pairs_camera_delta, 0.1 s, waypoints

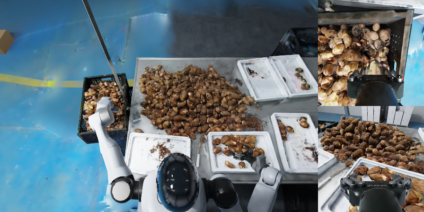R 531 282 1277, -29 -36 89, 93 -34 17, 102. L -424 131 1534, -19 48 86, 8 88 -47, 42. Camera 1402, -2 -50 -86

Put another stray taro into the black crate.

L: position x=-2 y=+28 z=+50 rotation rx=-0.2 ry=-0.2 rz=-0.2 grip=-42
